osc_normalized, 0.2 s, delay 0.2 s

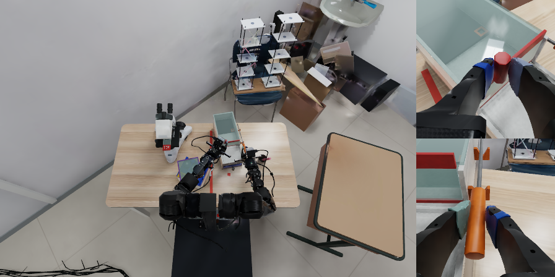R 411 -202 149, 95 18 -26, 19 -98 0, 14. L 427 -83 200, 77 -54 -34, -58 -82 0, 14. Camera -167 -11 1354, 47 2 -88, 1 -100 -2

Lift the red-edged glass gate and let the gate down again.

[-0.002, -0.001, -0.050, 0.001, 0.013, 0.002, 1.00, 0.003, 0.005, -0.004, -0.004, -0.004, -0.001, 0.00]
